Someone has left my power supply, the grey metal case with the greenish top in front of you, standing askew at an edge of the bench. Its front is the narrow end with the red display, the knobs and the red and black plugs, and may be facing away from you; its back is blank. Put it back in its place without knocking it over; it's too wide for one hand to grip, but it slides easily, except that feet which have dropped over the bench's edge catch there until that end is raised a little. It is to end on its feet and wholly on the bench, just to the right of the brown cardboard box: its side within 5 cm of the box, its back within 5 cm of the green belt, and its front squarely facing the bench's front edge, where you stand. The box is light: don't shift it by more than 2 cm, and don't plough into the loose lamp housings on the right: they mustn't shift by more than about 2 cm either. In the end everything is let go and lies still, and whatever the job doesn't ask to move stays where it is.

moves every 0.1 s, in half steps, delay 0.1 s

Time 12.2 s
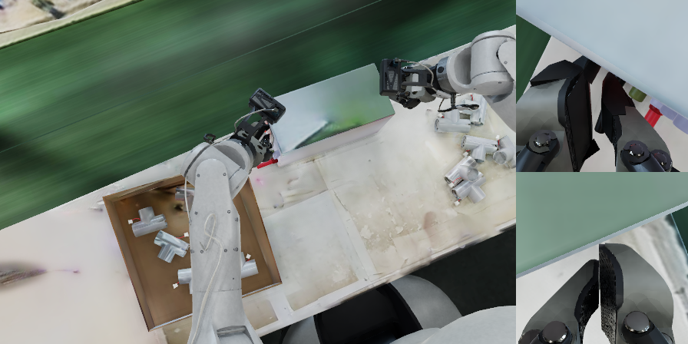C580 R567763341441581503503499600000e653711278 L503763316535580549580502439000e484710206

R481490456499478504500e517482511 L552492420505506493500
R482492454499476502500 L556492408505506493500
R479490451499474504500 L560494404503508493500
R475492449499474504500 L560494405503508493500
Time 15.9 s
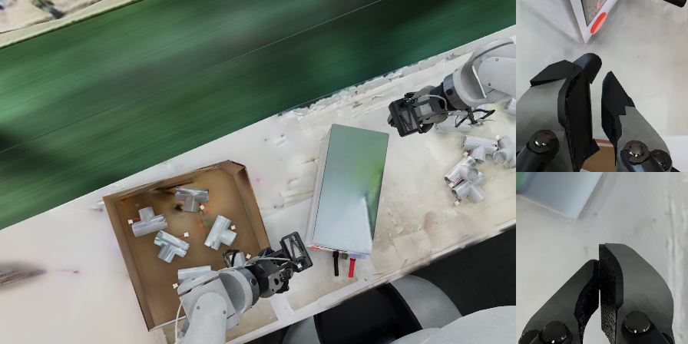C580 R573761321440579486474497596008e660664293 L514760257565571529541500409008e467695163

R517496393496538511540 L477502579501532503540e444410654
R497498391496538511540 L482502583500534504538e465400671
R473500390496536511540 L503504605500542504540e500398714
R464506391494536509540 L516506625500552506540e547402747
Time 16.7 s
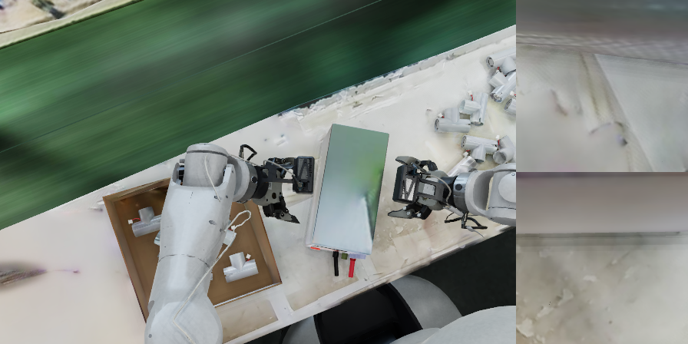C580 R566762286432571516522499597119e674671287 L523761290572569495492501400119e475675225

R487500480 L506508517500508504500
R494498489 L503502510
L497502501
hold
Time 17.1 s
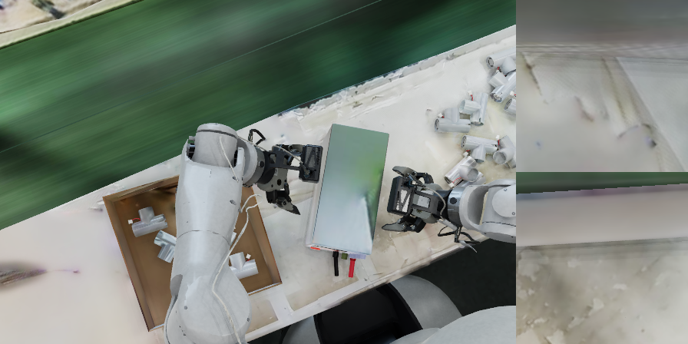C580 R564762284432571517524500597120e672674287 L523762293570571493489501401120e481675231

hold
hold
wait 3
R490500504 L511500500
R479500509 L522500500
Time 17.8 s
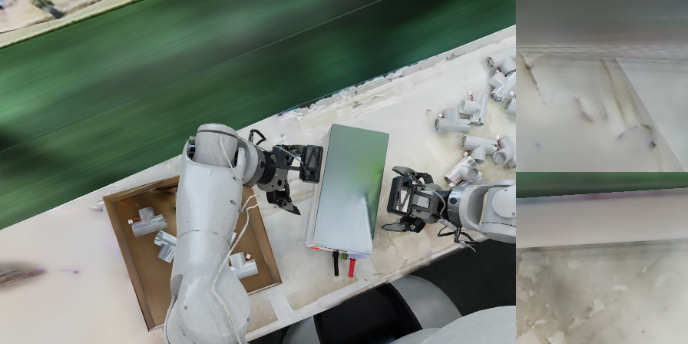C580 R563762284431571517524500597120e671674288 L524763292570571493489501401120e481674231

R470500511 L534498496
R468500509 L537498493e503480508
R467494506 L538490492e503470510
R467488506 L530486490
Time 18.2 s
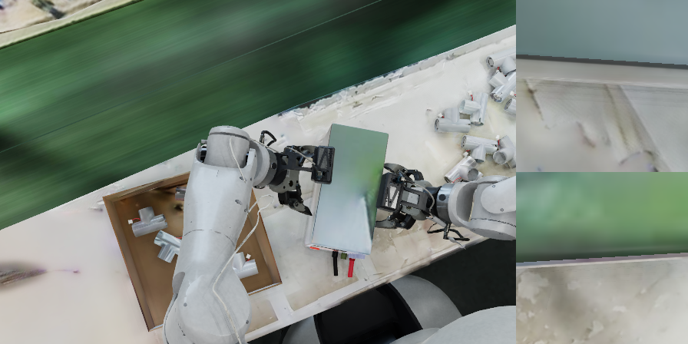C580 R558762285432572517525500597121e667674290 L530762292570571494490501401121e480673231

R464486514501492503500 L515486495498496499500
R459482520503484503500 L508486497499490493500
R443480533504476506500 L493486501499480491500e483478489
R430480541504470506500 L478486506499474491500e480472485
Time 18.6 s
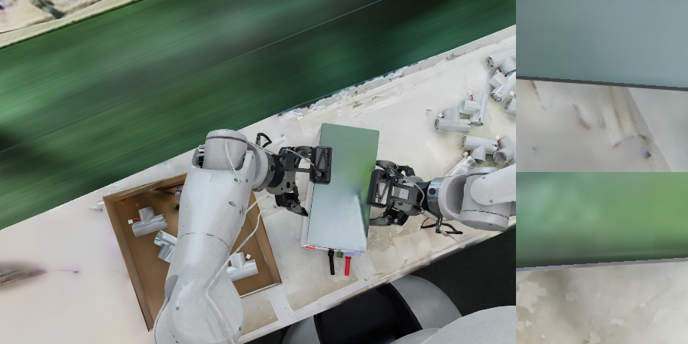C580 R554763288433573510517502599122e661674292 L525762292568574500499501400121e477669229

R413478549504462506500 L464486509499468493500
R403478554504458506500e426504518 L456486513499462491500
R397476553503456508500e414512515 L454488512501460492500
R394478548503456508500 L456488513501462492500
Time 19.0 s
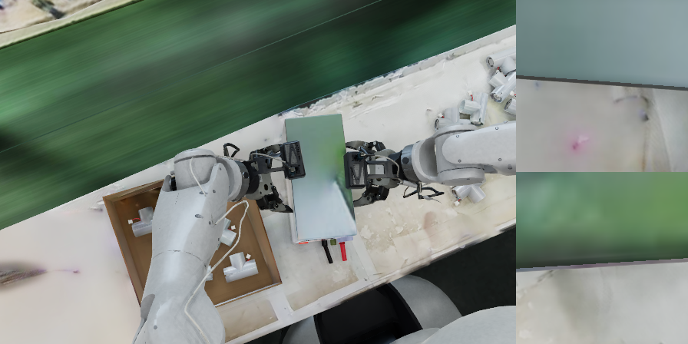C580 R538763300432573489485501599122e647674295 L509762295565573522530501405121e470665222

R408480536501464507500 L467488513500470494500
R419482525501472507500 L478488511500476494500
R437484511500480506500 L496488509502484494500
R450484501499486504500 L506488507502490494500
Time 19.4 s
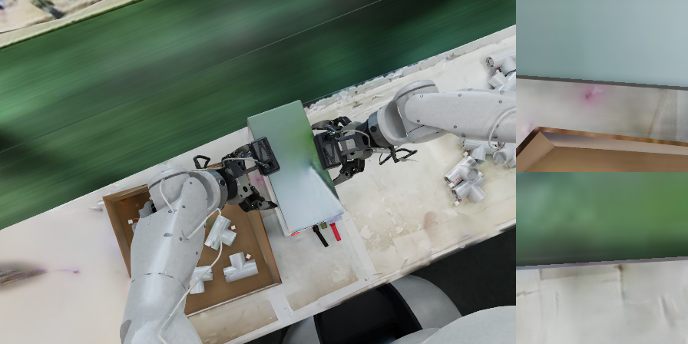C580 R528762306435573479469500595122e635675296 L501762296560573532545501411121e466664217

R466484493498492506500 L517488507501496492500e502490505
R473484487498496506500 L524488505501500492500e505492509
R477484487498498506500 L527488507502502494500
R480484485498498506500 L527486507502502494500
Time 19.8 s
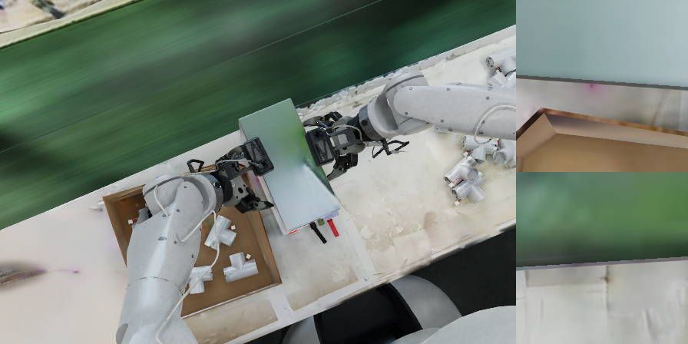C580 R526762307435573477466500594122e630676296 L499762296559573533548501412121e466663216

R480484485498498506500 L529486507503502493500
R480484485498498506500 L529486507503504493500
R480484485498498506500 L529486507503504493500
R480484485498498506500 L529486507503502493500
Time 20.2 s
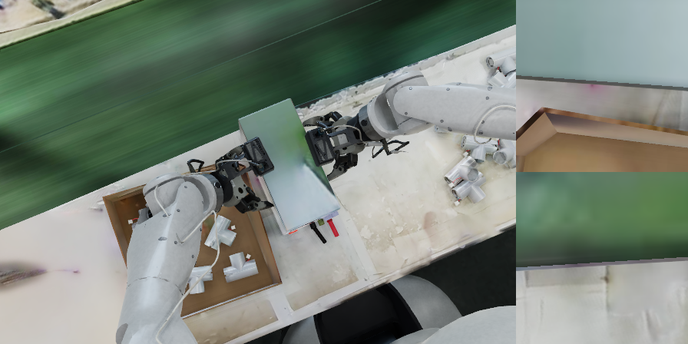C580 R526762307435573477466500594122e631676296 L499762296559573534548501412121e466663216

R499482493498498506500 L512484498503502493500
R517480500498498506500 L494482489501502492500
R544468513 L464470477
R571464527 L435464469
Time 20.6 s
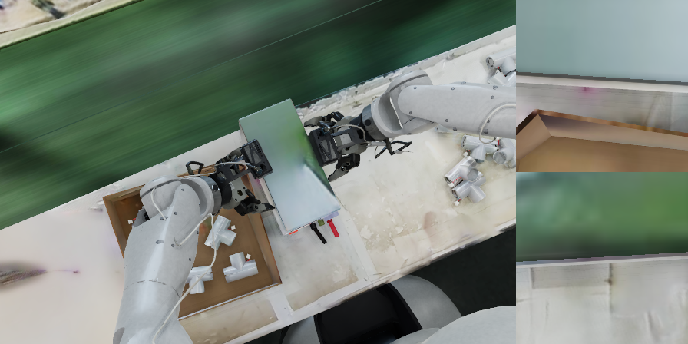C580 R529758307434571476465500594121e635674296 L498759293563571533547500412121e464661213

R566442529 L439444475
R552428521 L456428480
R528430511e546474497 L477428493
R514440508e531484497 L488442497
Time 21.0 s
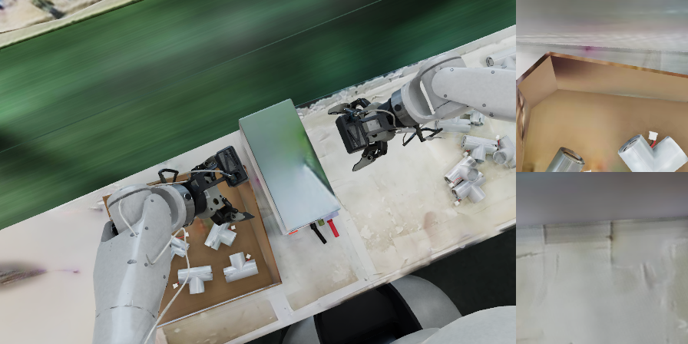C580 R540745311434571476466500594121e645668297 L488745289562571533547500412121e461656206

R504466501 L500468500
R504488501 L499488502
R504500500
hold
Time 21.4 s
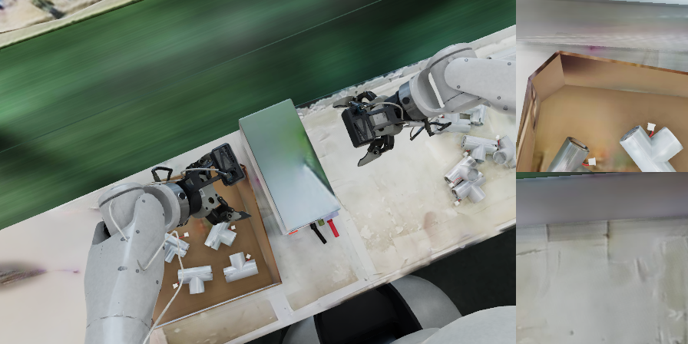C580 R540742311433571476466499594121e648667296 L488743289562571534547500412121e460653204

hold
hold
hold
hold
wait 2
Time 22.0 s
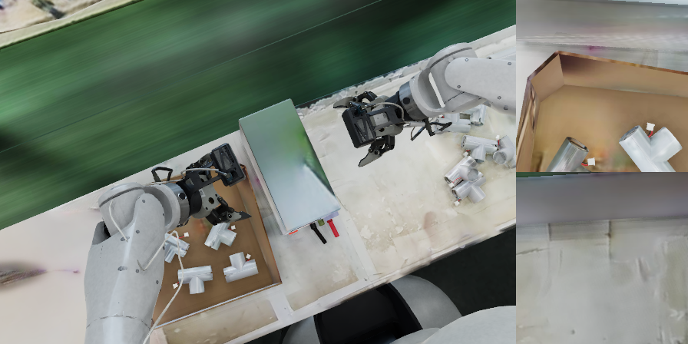C580 R540742311434571476466500594121e648667296 L488743289562571533547500412121e460653204

hold
hold
hold
hold
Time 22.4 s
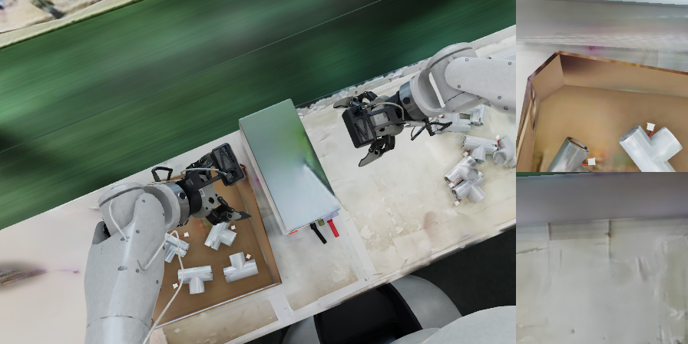C580 R540742311434571476465500594121e648666296 L488743289562571533547500412121e460653204

hold
hold
hold
hold
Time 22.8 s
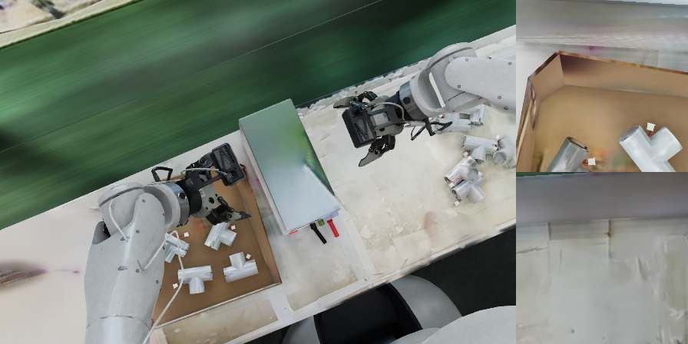C580 R540742311434571476465500594121e648666296 L488743289562571533547500412121e460653204

hold
hold
hold
hold
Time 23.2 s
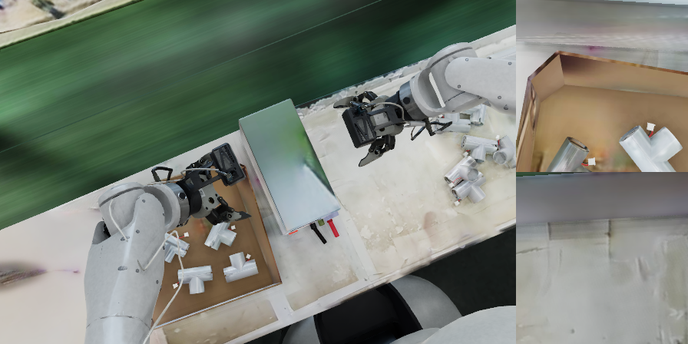C580 R540742311434571476465500594121e648666296 L488743289562571533547500412121e460653204

done
